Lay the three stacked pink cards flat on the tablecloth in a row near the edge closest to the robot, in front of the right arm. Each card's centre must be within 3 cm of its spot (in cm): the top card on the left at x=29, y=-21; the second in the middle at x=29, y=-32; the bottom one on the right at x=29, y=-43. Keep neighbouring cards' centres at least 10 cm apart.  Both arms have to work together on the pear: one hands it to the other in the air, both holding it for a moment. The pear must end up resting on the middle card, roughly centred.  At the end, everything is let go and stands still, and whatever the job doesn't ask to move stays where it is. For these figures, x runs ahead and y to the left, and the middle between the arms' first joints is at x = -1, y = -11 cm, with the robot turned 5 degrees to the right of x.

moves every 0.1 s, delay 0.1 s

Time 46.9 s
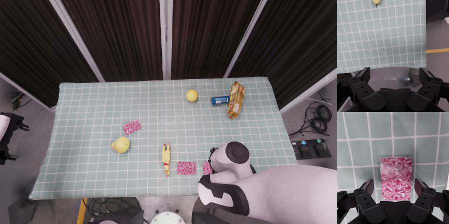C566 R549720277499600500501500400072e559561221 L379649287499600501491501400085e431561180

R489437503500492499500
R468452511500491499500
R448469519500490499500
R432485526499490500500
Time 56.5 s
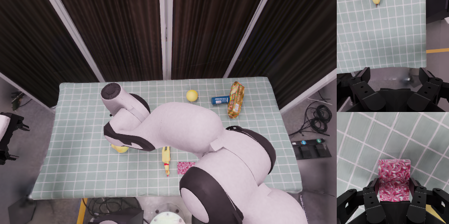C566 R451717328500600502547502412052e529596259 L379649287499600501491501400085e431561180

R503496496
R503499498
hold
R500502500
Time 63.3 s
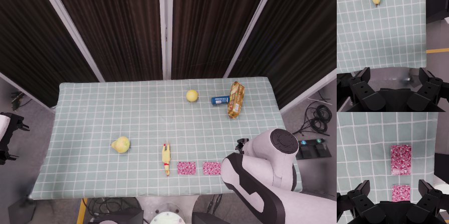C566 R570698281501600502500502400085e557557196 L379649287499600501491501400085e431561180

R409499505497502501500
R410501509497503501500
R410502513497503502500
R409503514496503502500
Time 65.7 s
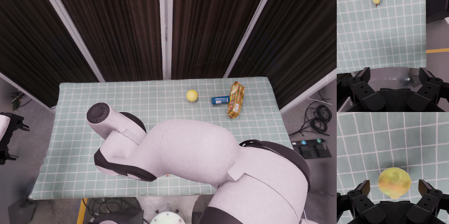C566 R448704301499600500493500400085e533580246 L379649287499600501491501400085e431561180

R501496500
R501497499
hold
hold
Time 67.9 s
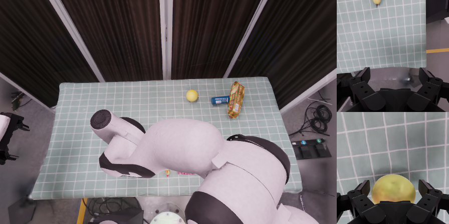C566 R448716301501600500493500400084e530586251 L379649287499600501491501400085e431561180

R499502501500500501460
R499500500500500500460
R500501500500500500460
R501501499500500500460
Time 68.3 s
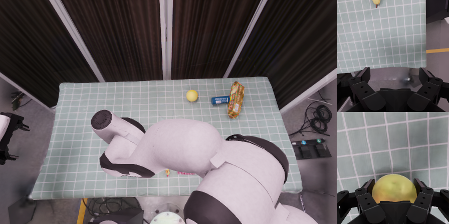C566 R447717301500600500493500400068e529586251 L379649287499600501491501400085e431561180

R501493499500500500460
R501486499
R501464499500499500490
R501443499500498500490
R512429497499497500490 L510502500500500498500
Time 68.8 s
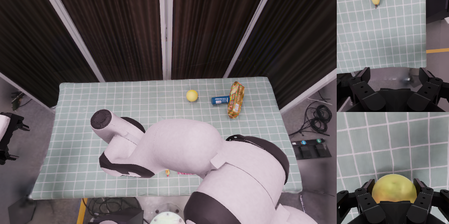C566 R446715302499600501493501400068e530585250 L379649287499600501491501400085e431561180

R526424495499496499490 L519504501500499497500
R554441493498496498490 L544509503500498492500
R578461490498496497490 L566514504499498488500
R596480486498496497490 L583518503498497485500
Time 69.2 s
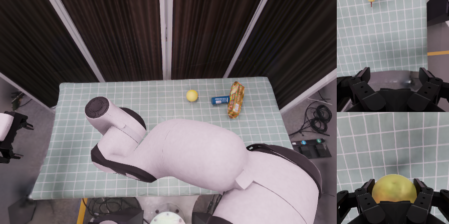C566 R450697304497600502495502400068e536576242 L385650288503600501491501400085e431561180

R604490484498496497490 L591519501498496484500
R603492483499496498490 L593518499498495484500
R601492482500496499490 L593517498499495484500
R599490482501496499490 L592516498499494484500
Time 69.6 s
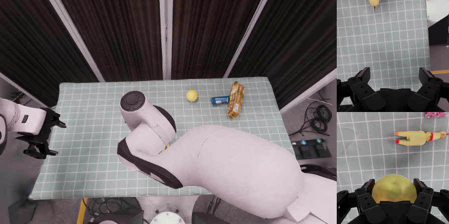C566 R474694305499600499498499400068e545568234 L407655291517599499492500400085e430561181

R598490483501495499490 L590516499500494484500
R598490484501495499490 L589517501501494484500
R597491485501496499490 L588518502501494484500
R596492485502496499490 L588519502501494484500
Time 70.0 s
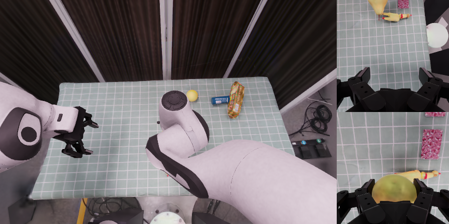C566 R506693304499600499503499400068e551562221 L438660293536593497495499400085e427561182

R595493485502496499490 L587520503500494485500
R588494485501496499490 L586521504500494485500
R580494486501496500490 L585522504499494485500
R559495487501497500490 L584523505499494486500
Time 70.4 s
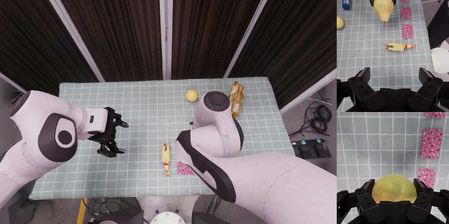C566 R534692304500600499506499400068e555559212 L465664294553585500498501400085e425560186

R542496488 L583524505499495486500
R521497488 L582525506500496486500
R508497489 L582525507500496486500
R502498489 L581526509501496487500
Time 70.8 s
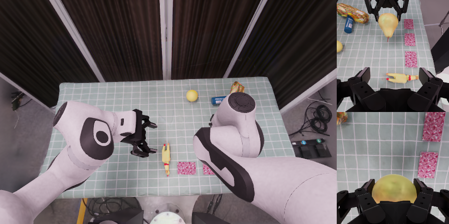C566 R547691303500600500507500400068e556558209 L492669295567574502503500400085e426558198

R501498490 L581526512501496487500
R501498490 L574530513501497489500
R501498490 L567534514501497490500
R501498491 L549532513501498493500
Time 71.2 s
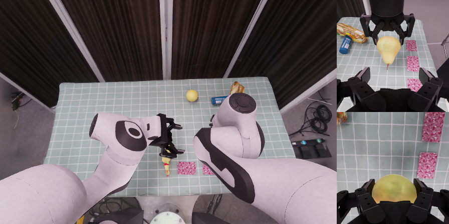C566 R547691302500600500508500400068e556558208 L516674296578562505506499400085e436558212

R501498494 L535527511501498495500
R501499497 L520517508500499497500
L510507506
L505500503
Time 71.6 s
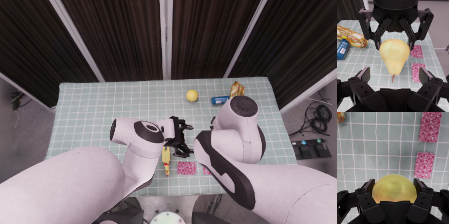C566 R547690300500600501508501400068e556558206 L526683299581559506508500400085e447560222

L503497501
L502497499
L501498499
R499501501 L501498498
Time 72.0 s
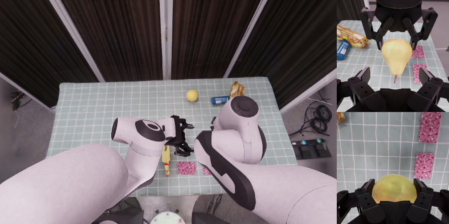C566 R547690300500600501508501400068e555558206 L527683299581559506508500400085e448560223

R499501501
R499501501
R499501501
R499501501
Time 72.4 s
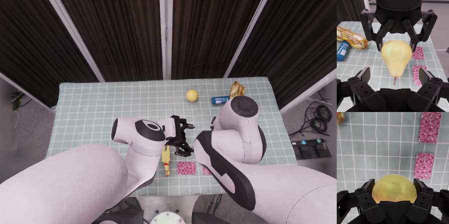C566 R547690300500600500508500400067e555558206 L528682299581558506508500400085e448560223

R499501501
R499501501
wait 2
R499500502
R499500502 L508505499
L516511499
L527519499
L535527501
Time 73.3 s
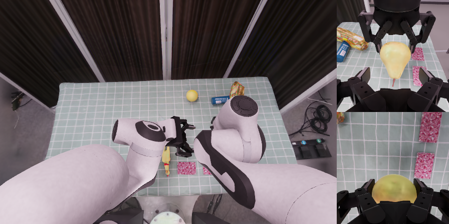C566 R547691300500600500508500400067e556558206 L529683298582557507509500400085e449561224

L536528504
L533528508
L524523510
L517518511
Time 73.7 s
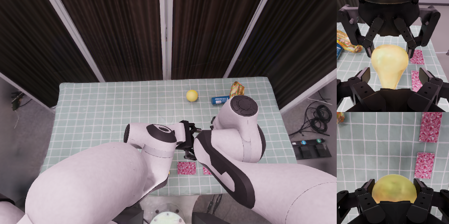C566 R547691301500600500508500400067e556558206 L537688297583556506508499400085e455563228

L511512510
L508508508
L506506506
L506505505
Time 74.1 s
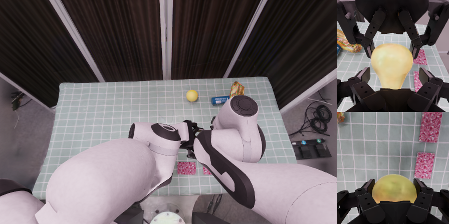C566 R547691301500600500508500400067e556558206 L540691298582556506508499400085e458564230

L505505504
L505505504
L504505504500499502460
L503505504500499502460
L501504503500499501460
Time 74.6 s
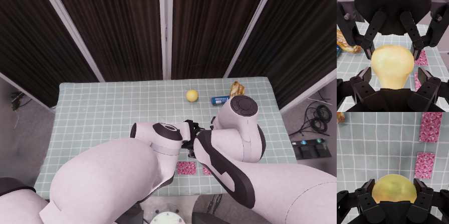C566 R547691301500600500508500400067e556558206 L541691299582556506508499400081e459565231

L500502502500499501460
L499501502500499501460
R499498499 L499501502500499501460
R499498499 L499501502500499500460
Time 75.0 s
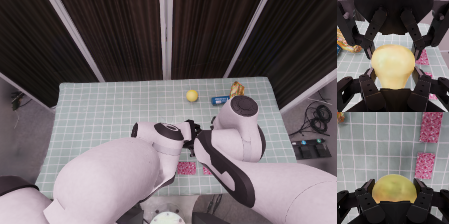C566 R547691301500600500508500400067e556558207 L541692299582557506508500400062e459565231

R499498499
R499498499
R499498499
R499498499
R499498499
R499498499
R499498499
R499498499
R499498499
R499498499
R499498499499500500518
R499498499499500500518
R499498499499500500518
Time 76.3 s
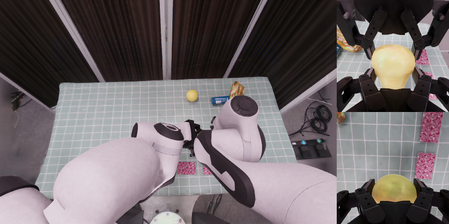C566 R547691301500600501508501400070e556558207 L541692299582557507508500400062e459565231

R500498498499500500512
R505489499
R509480499 L500498499
R520458501 L503500489
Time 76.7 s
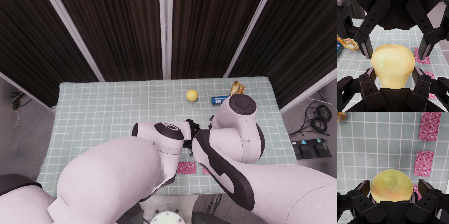C566 R546689300500600500509500400085e555558204 L541693300581558507509499400062e460566232

R532438503 L507503480500502500490
R547433504 L513511459500504500490
R557435505 L517519442500505500490
R552454503 L517528434500505501490
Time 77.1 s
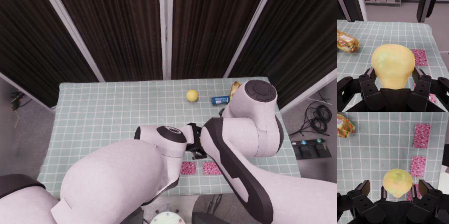C566 R553672301501600499507499400085e555557195 L544694295582557506508499400062e461566231

R542472502 L516533434500505501490
R526490501 L509541454500505501490
R515501501 L502548473501505501490
R510506501 L498541490501503500490
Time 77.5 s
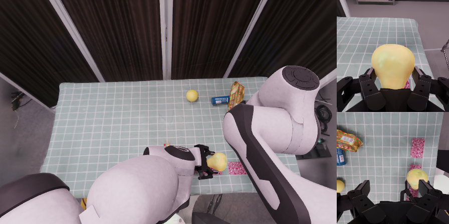C566 R563660302500600501506501400085e555558188 L550704277582558502503499400062e466568231

R509506501 L499532499
R509506502 L502521503
R509506502 L503513505
R508505502 L503505504501501497490
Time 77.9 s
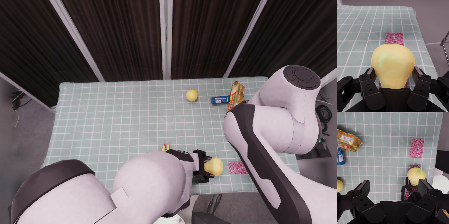C566 R564661301500600500508500400085e555558189 L549715275580560501502499400062e472572236

R506504503 L502501503501501497490
R503501503 L502498503500501497490
R501499503 L501496502500501497490
R500499503 L501496502500501497490
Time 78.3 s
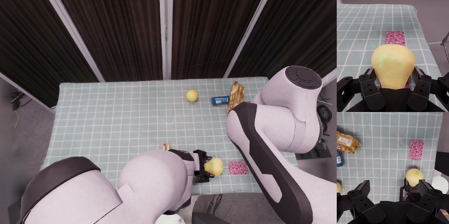C566 R566662302499600499508499400085e555558190 L549717275580560501502499400062e473574237

L500496501500501497490
L500497500
L499499499
L499500497
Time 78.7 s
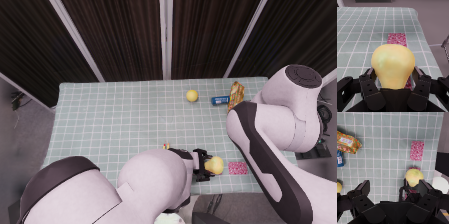C566 R566662302500600499508499400085e555558190 L550716276582558501502500400062e473574237

L498500496
L498500496
L499500497
L499499498
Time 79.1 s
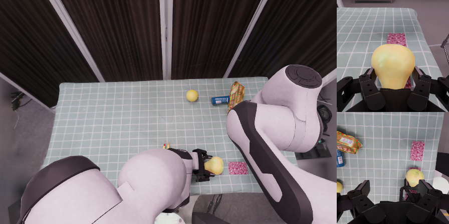C566 R566662302500600499508499400085e555558190 L550716276582557501501500400062e473574237

hold
hold
hold
L500498499500500500524
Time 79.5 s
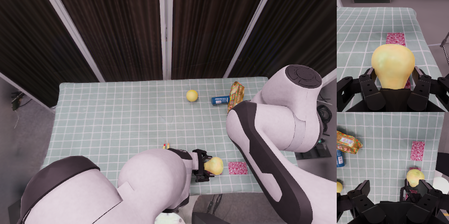C566 R566662302500600500509500400085e555558191 L549716276582558500501500400062e473574237

L500498500500500500524
L500498500500499500524
L500498500500499500516
L492490500500499500507
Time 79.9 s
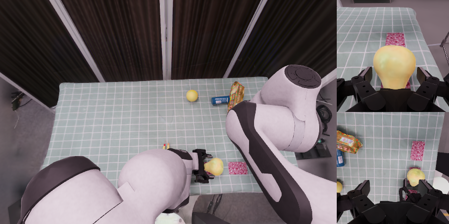C566 R566662302500600500509500400085e555558191 L550716276582558500500500400082e473574237

L485482500
L470461500
L457442500
L453428500
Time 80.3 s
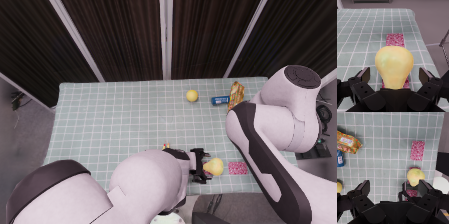C566 R566662302500600500508500400085e555558191 L546712276582558500500500400085e469571234

L452421500
L461433498
L470449497
L480470496
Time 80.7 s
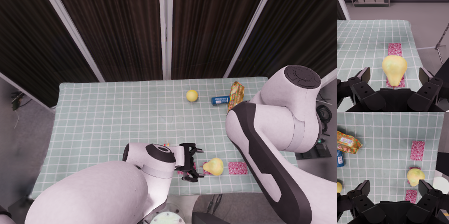C566 R566662302500600500508500400085e555558191 L535692276583556499499499400085e452561223

L487487498
L491498501500498503500
L494503504500499503500
L495503505500498503500
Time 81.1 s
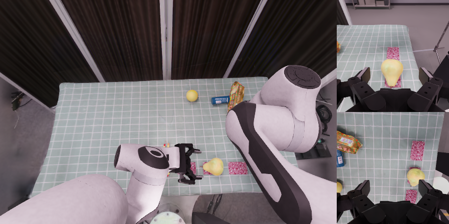C566 R566662302500600500508500400085e555558191 L532686274583555500500500400085e445558216

L497502506500499503500
L499501504
L501500503
L502499502
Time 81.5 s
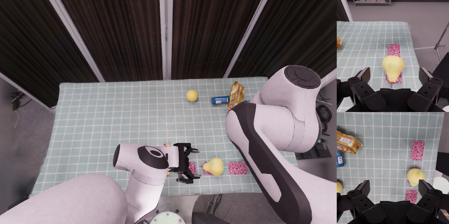C566 R566662302500600500508500400085e555558191 L530687275582558500501499400085e445558216

L503499502
L502499501
hold
hold
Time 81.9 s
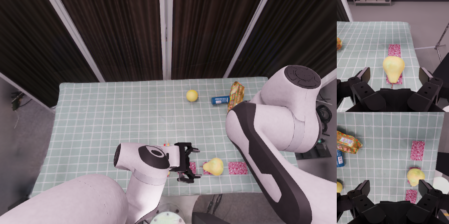C566 R566662302500600500508500400085e555558191 L531687275582558500501500400085e445558216

hold
hold
hold
hold
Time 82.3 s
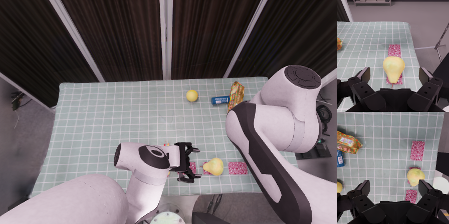C566 R566662302500600500508500400085e555558190 L531687275582558500501500400085e445558216

hold
hold
hold
hold
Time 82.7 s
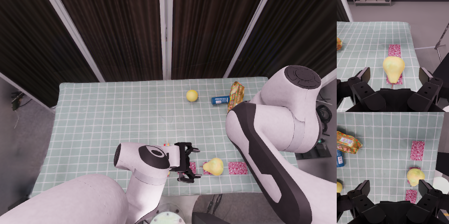C566 R566662302500600500508500400085e555558190 L531687275582558500501500400085e445558216

hold
hold
hold
hold
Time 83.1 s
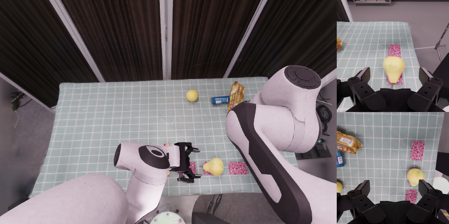C566 R566662302500600500508500400085e555558190 L531687275582558500501500400085e445558216

done
